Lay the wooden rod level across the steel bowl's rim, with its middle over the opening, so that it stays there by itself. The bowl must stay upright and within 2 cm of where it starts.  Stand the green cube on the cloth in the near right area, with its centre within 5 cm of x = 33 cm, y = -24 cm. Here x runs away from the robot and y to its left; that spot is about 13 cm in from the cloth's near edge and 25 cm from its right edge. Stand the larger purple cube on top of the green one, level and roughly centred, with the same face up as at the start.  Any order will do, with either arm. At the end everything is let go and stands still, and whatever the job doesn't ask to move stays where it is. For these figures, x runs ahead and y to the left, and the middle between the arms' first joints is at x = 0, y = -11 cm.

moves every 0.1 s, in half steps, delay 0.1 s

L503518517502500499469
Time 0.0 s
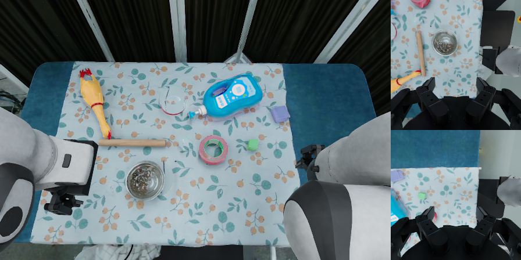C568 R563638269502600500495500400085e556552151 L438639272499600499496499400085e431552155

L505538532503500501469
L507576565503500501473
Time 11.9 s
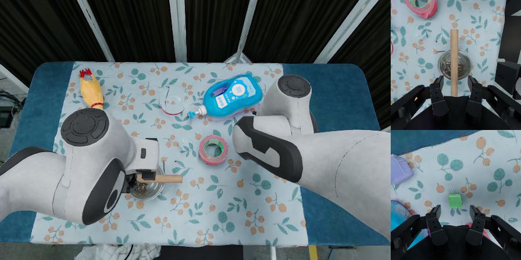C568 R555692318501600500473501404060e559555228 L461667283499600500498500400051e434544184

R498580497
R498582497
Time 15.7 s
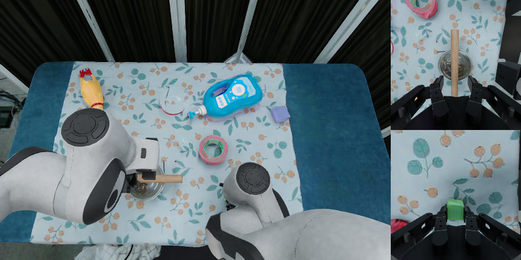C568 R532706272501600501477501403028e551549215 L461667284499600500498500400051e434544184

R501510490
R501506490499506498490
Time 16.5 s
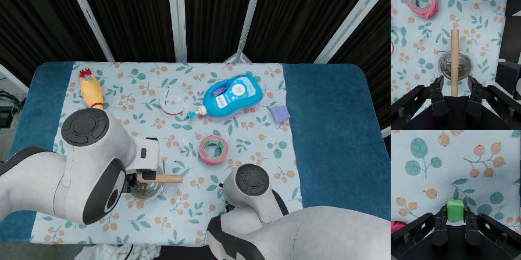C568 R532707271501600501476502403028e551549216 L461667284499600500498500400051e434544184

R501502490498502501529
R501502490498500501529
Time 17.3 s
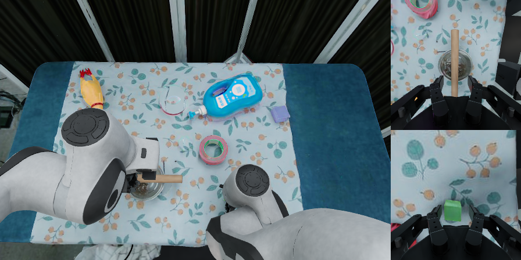C568 R532706270501600500474500404056e551549214 L461667284499600500498500400051e434544184

R529416539503492501500
R550434566501488502500
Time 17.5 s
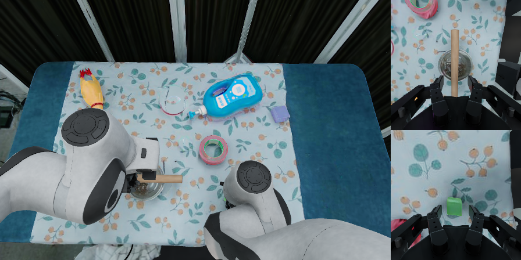C568 R532701271501600500474501404056e552547208 L461667284499600500498500400051e434544184

R579456605500482500523
R599474637498476501523
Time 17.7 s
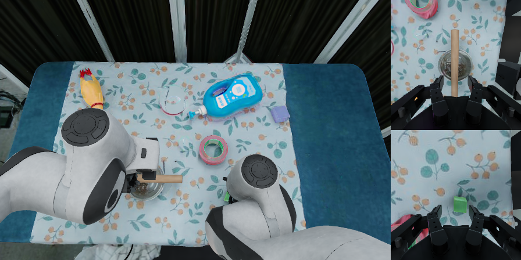C568 R535696276501600502476502403058e553546205 L461667284499600500498500400051e434544184

R611484658496470500520
R615494669496464500511
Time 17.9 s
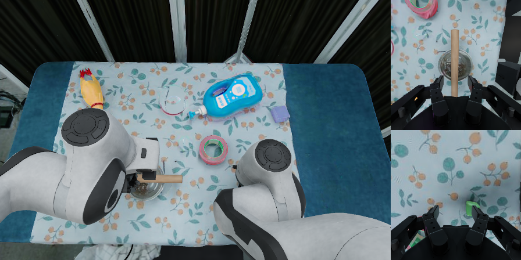C568 R542693285501600503480503402072e555546207 L461667284499600500498500400051e434544184

R613500673495460499500
R610504675495458499500
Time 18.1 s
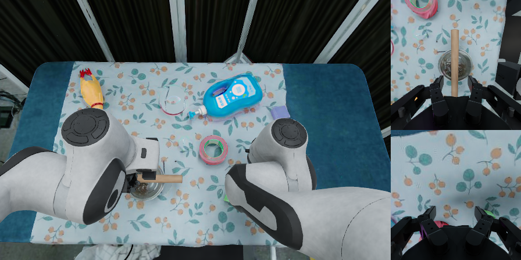C568 R551692296501600503487503401079e557548213 L461667284499600500498500400051e434544184

R608504676495456499500
R606502677496456500500
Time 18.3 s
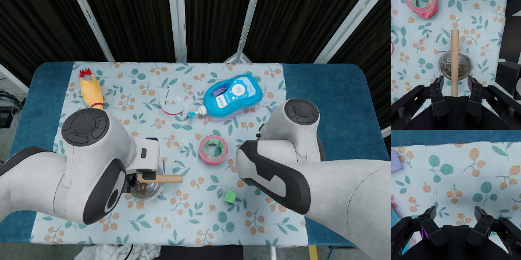C568 R559692308501600503496503400079e559551221 L461667284499600500498500400051e434544184

R606500677496460500500
R607498674496462500500
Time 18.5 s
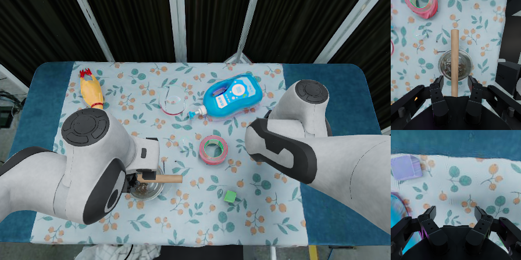C568 R567692320501600503506503400079e561555229 L461667284499600500498500400051e434544184

R593496654496468500500
R579496634496474500500
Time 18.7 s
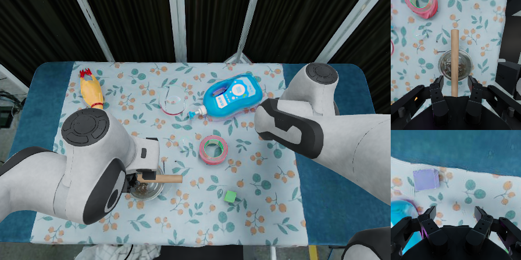C568 R574693331501600503513502401079e564560236 L461667284499600500498500400051e434544184

R556496602497480502500
R540492578497484502500
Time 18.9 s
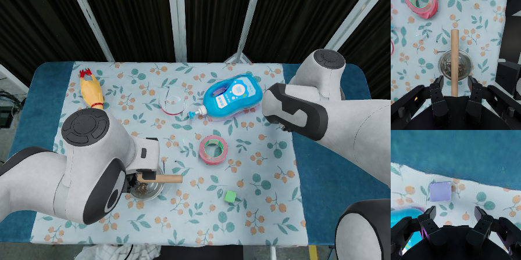C568 R580693340501600502518502402079e567565241 L461667284499600500498500400051e434544184

R526490554497486502500
R518484540497490502500
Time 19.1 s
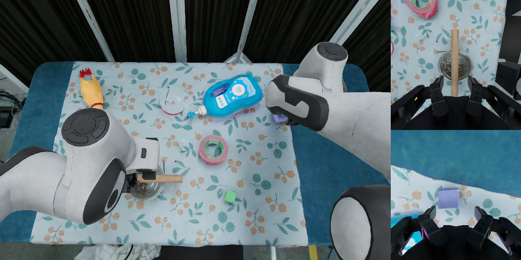C568 R583694345501600502520502402079e568568244 L461667284499600500498500400051e434544184

R513482527497492502500
R508480518498492501500
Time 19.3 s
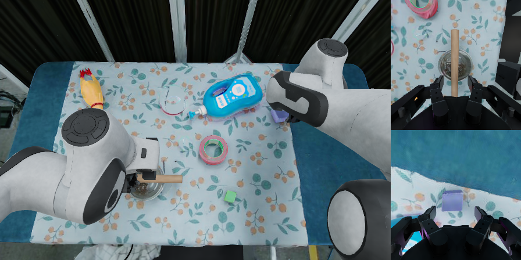C568 R584694347501600502521501402079e569570246 L461667284499600500498500400051e434544184

R507480512498492501500
R507480508498492501500
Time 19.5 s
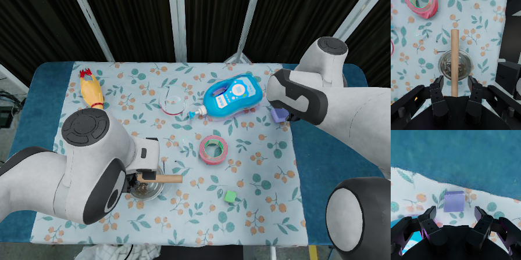C568 R584694348501600501521501402079e569571247 L461667284499600500498500400051e434544184

R506480506498492501500
R506480506499494503500
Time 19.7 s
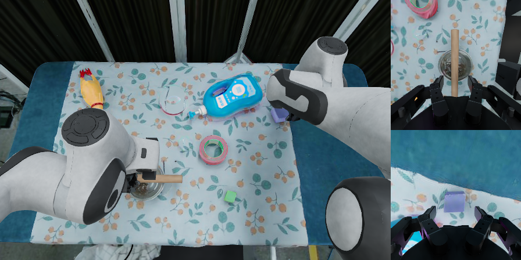C568 R584694348501600501522501402079e569571247 L461667284499600500498500400051e434544184

R506482506
R502486503
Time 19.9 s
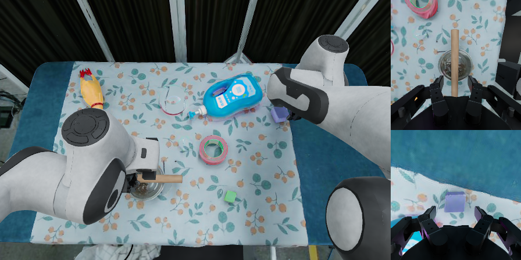C568 R585693349501600501523501403079e569571247 L461667284499600500498500400051e434544184

R498492501
R495496499
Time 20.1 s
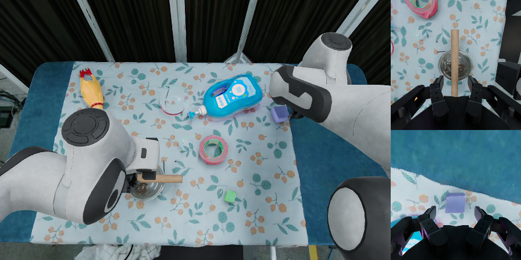C568 R586692349501600501524501403079e569571247 L461667284499600500498500400051e434544184

R494500497
R495500496
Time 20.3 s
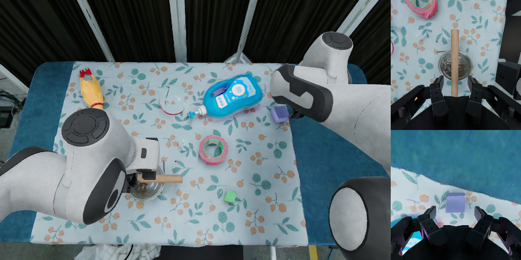C568 R585692349500600501524501403079e570571247 L461667284499600500498500400051e434544184

R498500497
R498500497
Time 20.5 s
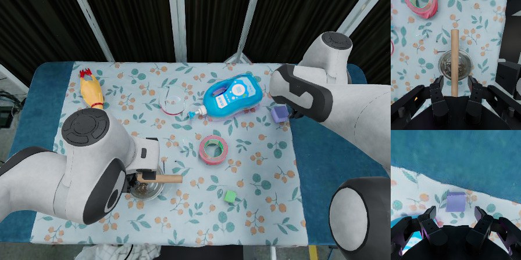C568 R585692349500600501525501403079e570571247 L461667284499600500498500400051e434544184

R500500496
R500500496
R498500497
R498500497
R498500497
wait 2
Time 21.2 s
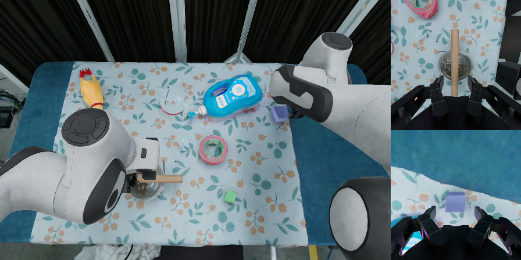C568 R585692349500600501525501403079e570571247 L461667284499600500498500400051e434544184

hold
hold
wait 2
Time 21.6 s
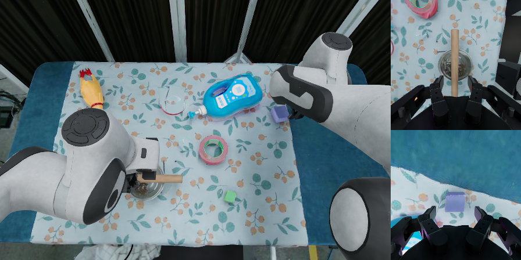C568 R585692349500600501524501403079e570571246 L461667284499600500498500400051e434544184

hold
hold
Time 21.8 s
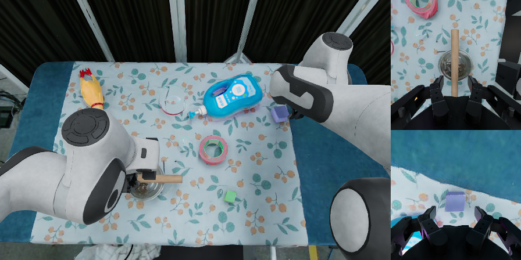C568 R585692349500600501524501403079e570571246 L461667284499600500498500400051e434544184

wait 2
R498518501
R498536501500498500500
R498562501
R499582505
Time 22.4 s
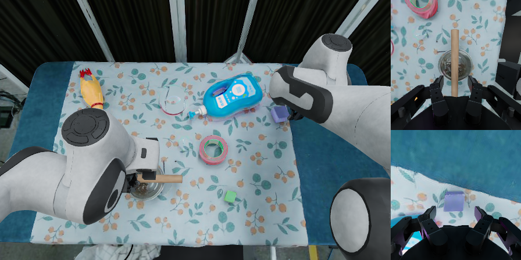C568 R585693348500600500524500403079e570571247 L461667284499600500498500400051e434544184

R501584509
R502578511
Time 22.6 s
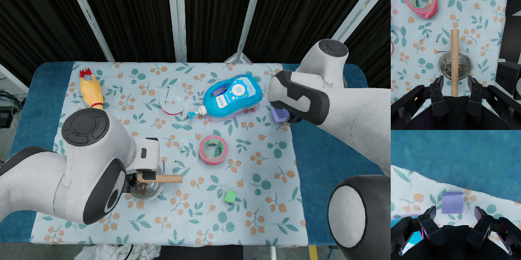C568 R584698347500600500524500403079e570572248 L461667284499600500498500400051e434544184

R504556514
R503536517
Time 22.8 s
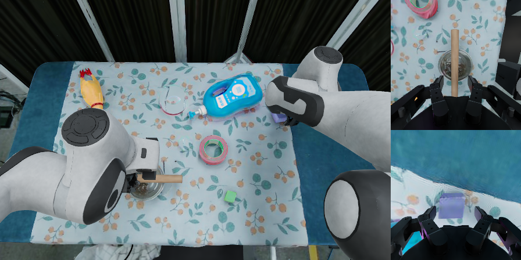C568 R584703346499600500524500403079e570575250 L461667284499600500498500400051e434544184

R504520519
R504512519
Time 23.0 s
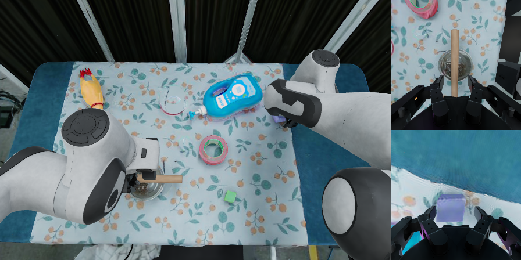C568 R584706346499600500524500403079e571576250 L461667284499600500498500400051e434544184

R504510519
R504510519
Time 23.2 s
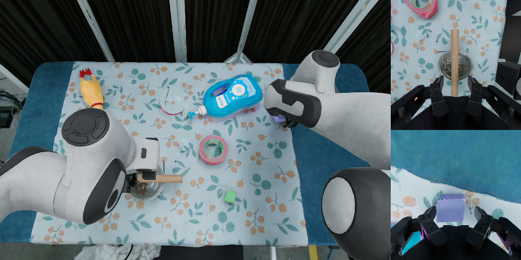C568 R584706346499600500524500403079e571576251 L461667284499600500498500400051e434544184

R505510518501496497460
R505512518501496497460
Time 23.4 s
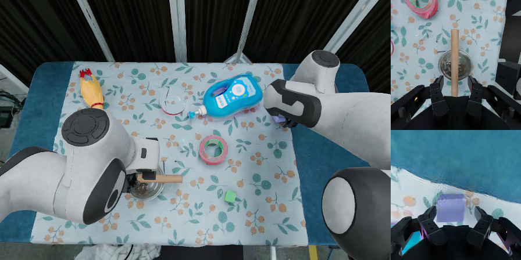C568 R584706346499600500524500403077e571576251 L461667284499600500498500400051e434544184

R504512516501496497460
R504512514501498497460
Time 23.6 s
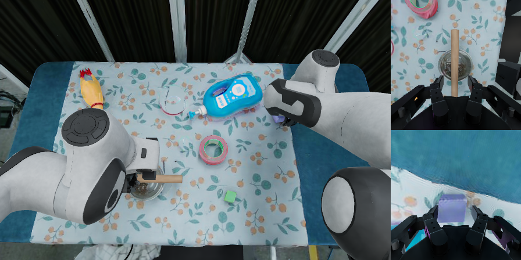C568 R584706347499600500524501403062e571576251 L461667284499600500498500400051e434544184

R503508510501498497460
R503504505501498497460
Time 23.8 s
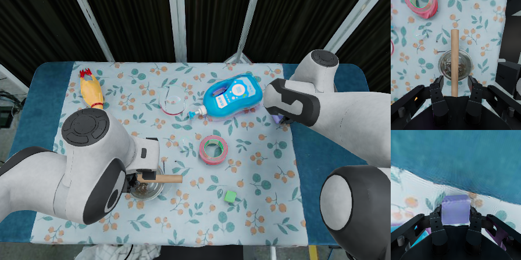C568 R584707348499600501525501403047e571577252 L461667284499600500498500400051e434544184

R503504501501498497460
R503504498499498498460
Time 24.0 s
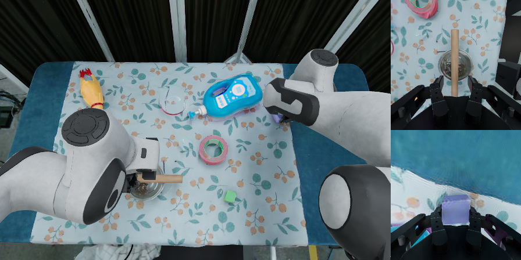C568 R584707349499600501525501403046e571578252 L461667284499600500498500400051e434544184

R503502498499500498460
R503502498
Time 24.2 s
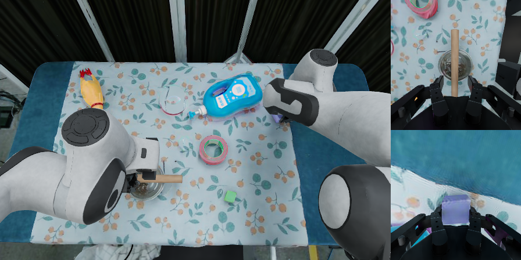C568 R584707349500600501526501403046e571578252 L461667284499600500498500400051e434544184

R503502498
R501478497
R499456498
R484426477
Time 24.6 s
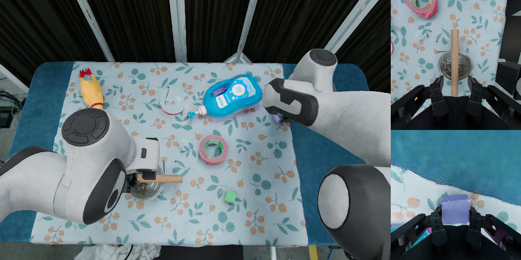C568 R584706349500600501526501403046e570578252 L461667284499600500498500400051e434544184

R468398452
R440394403
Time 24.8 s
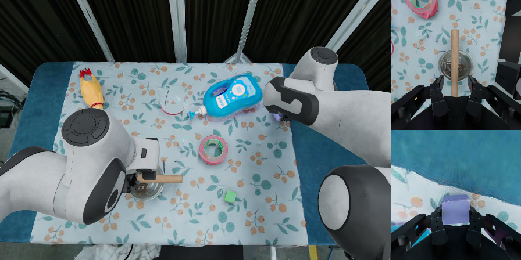C568 R584704350500600502526502404046e570576251 L461667284499600500498500400051e434544184

R415398360
R397422324496504500490
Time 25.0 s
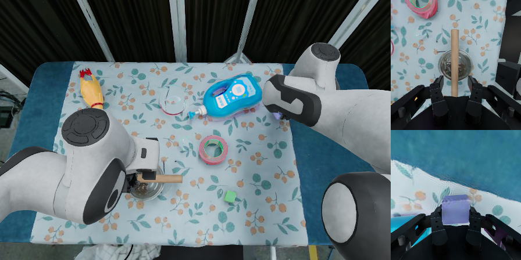C568 R581698347501600503527502404046e568572247 L461667284499600500498500400051e434544184

R388440306
R387458300
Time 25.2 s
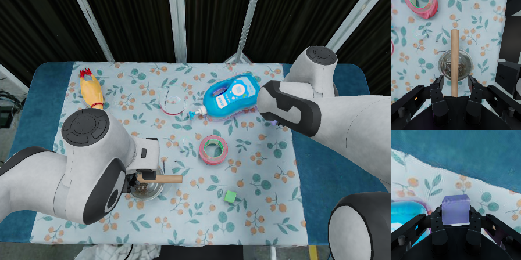C568 R574694338501600501528501404046e565565241 L461667284499600500498500400051e434544184

R390468300
R393474301
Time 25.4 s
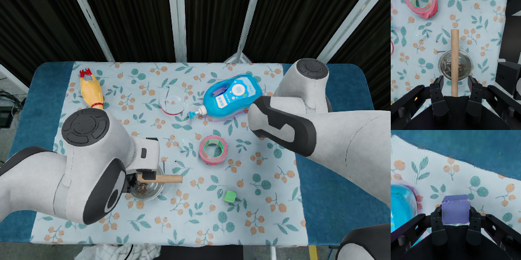C568 R565692326501600500528500404046e562558233 L461667284499600500498500400051e434544184

R397476305
R398476307503506501490
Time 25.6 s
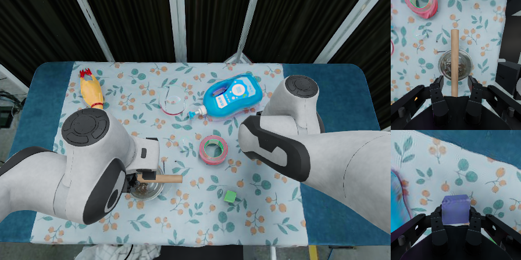C568 R557692314501600500528500404046e559554226 L461667284499600500498500400051e434544184

R400478310503506501490
R403482316503506501490
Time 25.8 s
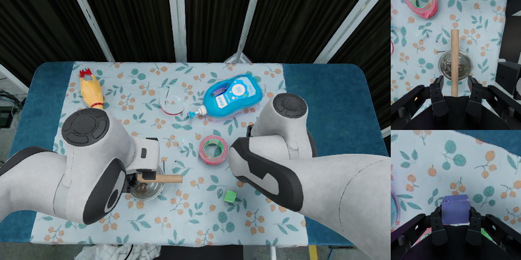C568 R549692302501600500528499404046e557550218 L461667284499600500498500400051e434544184

R407488323503508501490
R424496348503508501490
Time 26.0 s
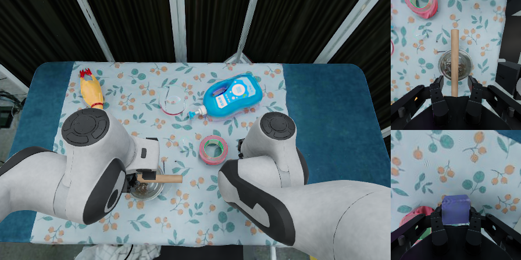C568 R542692291501600499529499404046e555547211 L461667284499600500498500400051e434544184

R442502372503508501490
R469508410504508500490
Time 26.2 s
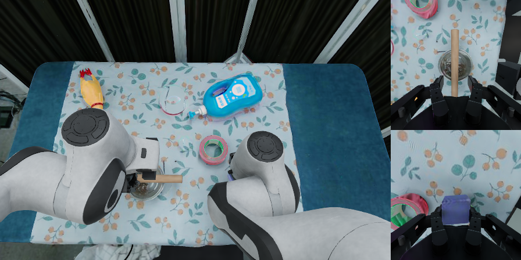C568 R535693281501600499529499404046e553546205 L461667284499600500498500400051e434544184

R486514439503508501490
R499516462503510501490
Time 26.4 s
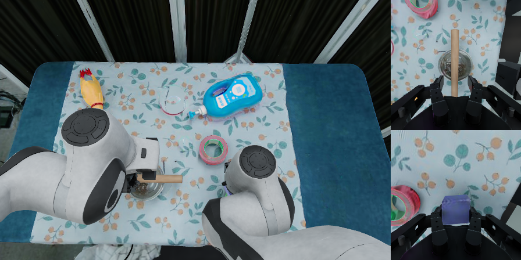C568 R532694275501600500529500404046e552545202 L461667284499600500498500400051e434544184

R503514473501510502490
R502514480501508502490
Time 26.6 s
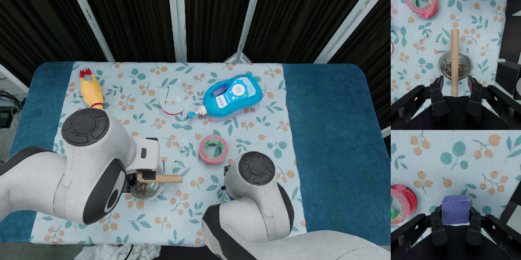C568 R532695274501600501529500404046e552545202 L461667284499600500498500400051e434544184

R501516481500508500490
R502516483500508500490
